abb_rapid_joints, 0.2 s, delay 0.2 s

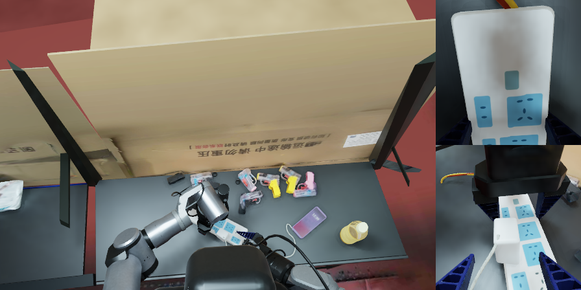R joints 2 -59 54 -124 42 12 -23, 252 -63 93, 59 69 -42, 76 -64 0, 64. L joints -54 15 -53 -76 43 90 -28, 342 11 17, 3 5 -100, 84 -54 0, 68. Camera 55 -11 1365, 41 -2 -91, -6 -100 -1
T_ROB_R: MoveAbsJ [2.3,-58.8,54.3,-124.2,42.2,12.5,-22.7], vmax, fine, tool0;
T_ROB_R: g_MoveTo 64.1;
T_ROB_L: MoveAbsJ [-53.8,14.8,-53.0,-75.8,42.6,90.4,-28.4], vmax, fine, tool0;
T_ROB_L: g_MoveTo 68.5;

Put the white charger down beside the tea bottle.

T_ROB_R: MoveAbsJ [-5.4,-51.1,58.7,-115.4,40.3,13.7,-23.8], vmax, fine, tool0;
T_ROB_R: g_MoveTo 63.1;
T_ROB_L: g_MoveTo 27.2;
